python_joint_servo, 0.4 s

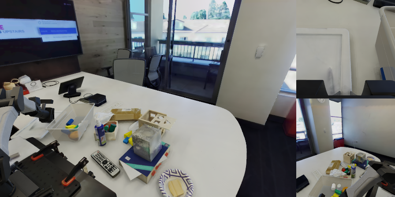R joints 54 163 118 0 19 17, 401 487 43, 66 35 -66, 48 -88 1, 16. Camera -14 -529 654, 79 43 -44, 48 -88 0
arm.servo_j([0.951, 2.846, 2.068, -0.004, 0.338, 0.305])
arm.gripper.move(0.016)

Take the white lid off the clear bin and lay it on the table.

arm.servo_j([0.956, 2.883, 2.070, 0.021, 0.345, 0.305])
arm.gripper.move(0.000)
